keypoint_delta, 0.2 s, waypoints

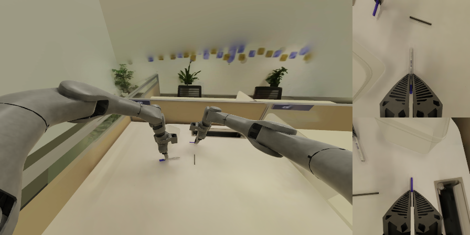R 163 646 611, -15 97 18, 21 -15 97, 6. L -71 648 463, 10 99 0, 17 -1 -98, 6. Base. Camera 672, 0 54 84, 100 1 0

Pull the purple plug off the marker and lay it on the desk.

R500503500501498506498500494 L500501501500500507502500495 B500500500
